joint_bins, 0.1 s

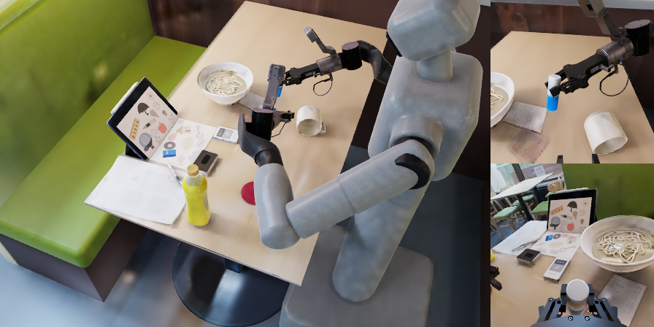R joints -21 23 23 -113 31 30 40, 429 -270 150, 81 53 -25, 47 -84 -26, 26. L joints -57 33 75 -98 -53 30 -27, 376 -117 150, 3 -85 -53, -100 -7 6, 40. Camera 90 895 1090, 25 -61 -75, -93 -37 0

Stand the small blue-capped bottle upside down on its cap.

128 131 124 131 117 127 120 44 146 128 124 123 129 127 141 129
